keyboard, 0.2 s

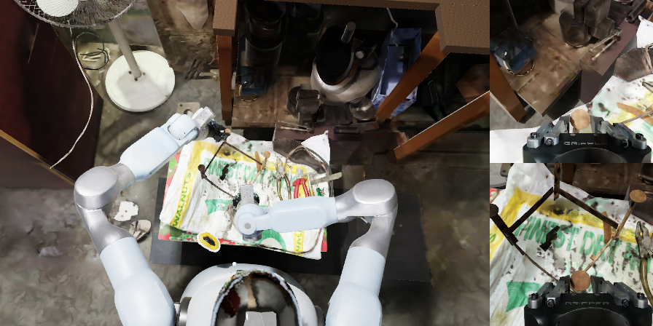R 13 1287 335, -5 87 50, 99 0 11, 29. L -56 1285 587, 46 82 34, 59 0 -81, 29. Camera 1432, 1 94 33, 100 -1 0

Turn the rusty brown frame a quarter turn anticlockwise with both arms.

R> a1 s1 x29 L> r1 w1 x29
